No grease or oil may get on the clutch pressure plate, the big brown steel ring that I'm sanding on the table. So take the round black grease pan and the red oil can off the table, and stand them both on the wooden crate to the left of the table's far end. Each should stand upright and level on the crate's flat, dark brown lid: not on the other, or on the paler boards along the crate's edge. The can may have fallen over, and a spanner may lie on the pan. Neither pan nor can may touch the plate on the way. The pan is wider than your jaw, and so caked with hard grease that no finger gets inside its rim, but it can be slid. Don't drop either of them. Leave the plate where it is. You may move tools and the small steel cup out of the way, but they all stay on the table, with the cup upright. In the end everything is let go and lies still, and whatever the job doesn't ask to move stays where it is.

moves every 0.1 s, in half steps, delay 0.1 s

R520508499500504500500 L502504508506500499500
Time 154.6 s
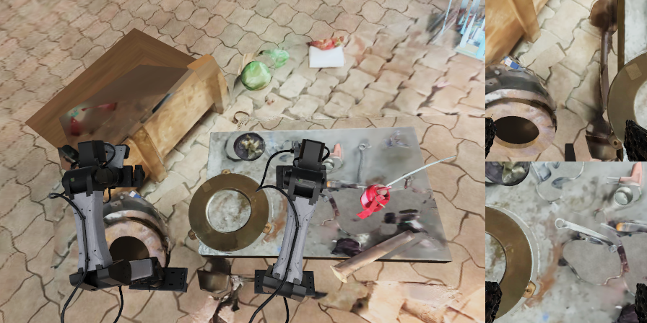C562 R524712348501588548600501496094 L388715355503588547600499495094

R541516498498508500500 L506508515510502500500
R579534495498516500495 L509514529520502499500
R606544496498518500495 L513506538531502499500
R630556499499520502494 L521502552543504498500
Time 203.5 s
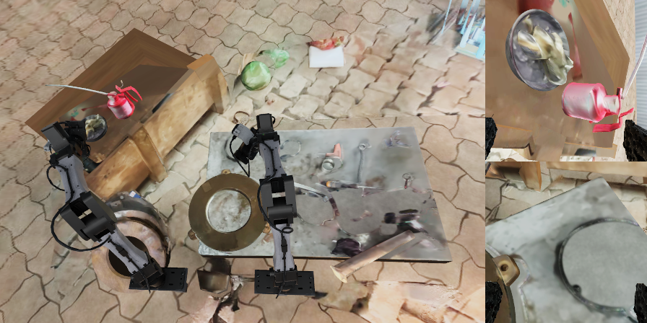C562 R473761405440572534551502586093 L322730412473556578515422561093

done
